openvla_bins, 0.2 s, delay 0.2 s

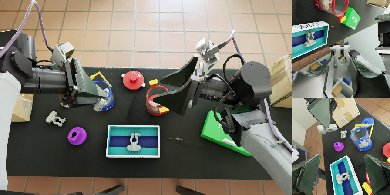R 42 -24 496, -96 -26 11, 24 -59 77, 84. L -125 -4 507, 75 1 66, 58 -48 -66, 29. Camera 702, 0 -38 -93

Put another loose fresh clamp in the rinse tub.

128 128 128 128 128 128 245 147 124 131 116 145 117 0
